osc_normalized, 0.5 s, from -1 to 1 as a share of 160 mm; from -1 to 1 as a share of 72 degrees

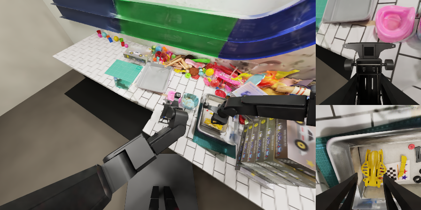R 451 -306 79, 1 2 -100, 85 -52 -1, 43. L 505 -25 109, 62 21 -76, -8 -94 -32, 35. Base. Camera 222 28 645, 50 1 -87, 1 -100 0

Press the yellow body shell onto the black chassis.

[0.015, 0.007, -0.047, 0.001, 0.000, 0.000, 0.12, -0.033, 0.144, -0.138, -0.268, 0.201, 0.389, 1.00, 0.000, 0.000, 0.000]
